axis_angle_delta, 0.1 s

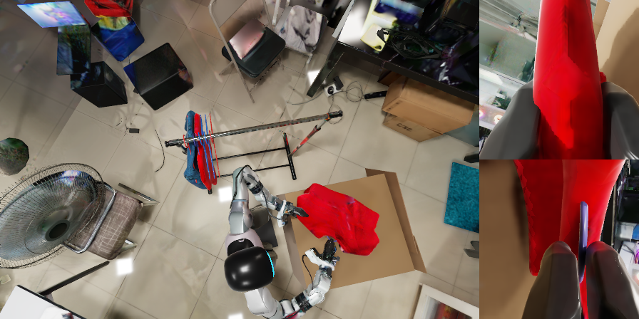R 364 -51 167, 59 71 -39, 30 25 92, 3. L 282 79 150, 79 -61 1, -24 -33 -91, 22. Camera 18 209 1222, 4 18 -98, 97 -23 0

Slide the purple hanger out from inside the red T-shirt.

right position: -1.1 -1.3 0.7; rotation: 0.55 0.05 0.84 0.2; gripper: 0.0
left position: -0.1 -0.1 0.0; rotation: -0.13 0.67 -0.73 0.3; gripper: 0.0
